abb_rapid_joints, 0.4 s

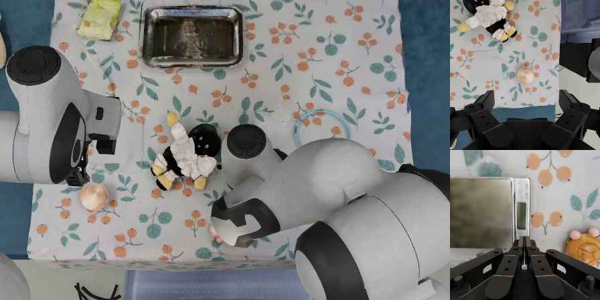R joints 13 11 16 -155 -13 165 87, 345 -37 41, 1 0 -100, -100 1 -1, 1. L joints 0 -41 0 -154 1 111 44, 321 253 307, -4 2 -100, -100 -1 4, 85. Camera -1 -19 1278, 34 2 -94, 6 -100 0
T_ROB_R: MoveAbsJ [12.8,10.9,16.1,-154.5,-12.6,164.8,86.6], vmax, fine, tool0;
T_ROB_R: g_MoveTo 1.3;
T_ROB_L: MoveAbsJ [-0.4,-40.7,0.0,-154.1,1.0,111.5,44.2], vmax, fine, tool0;
T_ROB_L: g_MoveTo 84.9;

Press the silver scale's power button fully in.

T_ROB_R: MoveAbsJ [13.8,14.0,14.6,-153.3,-14.4,166.4,88.0], vmax, fine, tool0;
T_ROB_R: g_MoveTo 0.4;
